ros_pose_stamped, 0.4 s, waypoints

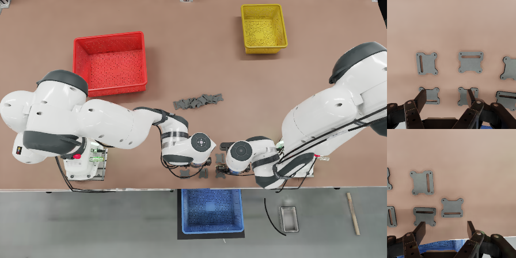R -129 -207 51, -9 -6 -99, 1 -100 6, 74. L -98 -27 47, -9 6 -99, 4 -100 -6, 73. Camera -249 -21 1128, 30 0 -95, -1 -100 0
right_pose: {position: {x: -0.1287, y: -0.2071, z: 0.0510}, orientation: {x: 0.999, y: 0.001, z: -0.044, w: 0.031}}
right_gripper: {position: 0.0736}
left_pose: {position: {x: -0.0975, y: -0.0274, z: 0.0467}, orientation: {x: -0.998, y: -0.019, z: 0.045, w: 0.032}}
left_gripper: {position: 0.0728}

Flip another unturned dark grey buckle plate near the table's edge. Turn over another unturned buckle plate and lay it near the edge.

right_pose: {position: {x: -0.1412, y: -0.1819, z: 0.0544}, orientation: {x: 0.986, y: -0.021, z: 0.166, w: 0.023}}
right_gripper: {position: 0.0732}
left_pose: {position: {x: -0.1151, y: -0.0087, z: 0.0528}, orientation: {x: -0.987, y: -0.018, z: -0.159, w: 0.018}}
left_gripper: {position: 0.0683}
